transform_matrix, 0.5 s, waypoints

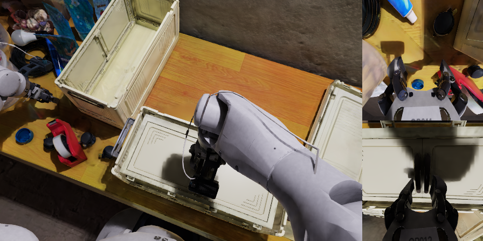R 337 -8 211, -24 -2 -97, -1 100 -1, 41. L 406 626 69, 26 -1 -97, -5 -100 0, 87. Camera 182 6 938, 33 12 -93, 35 -94 0
right matrix: -0.970 -0.011 -0.241 0.337 -0.008 1.000 -0.016 -0.008 0.241 -0.014 -0.970 0.211; gripper: 0.041
left matrix: 0.965 -0.054 0.258 0.406 -0.052 -0.999 -0.013 0.626 0.258 0.000 -0.966 0.069; gripper: 0.087

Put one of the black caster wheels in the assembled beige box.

right matrix: -0.969 -0.014 -0.247 0.337 -0.009 1.000 -0.019 -0.009 0.247 -0.016 -0.969 0.118; gripper: 0.000
left matrix: 0.965 -0.053 0.258 0.406 -0.052 -0.999 -0.013 0.626 0.259 0.000 -0.966 0.069; gripper: 0.088
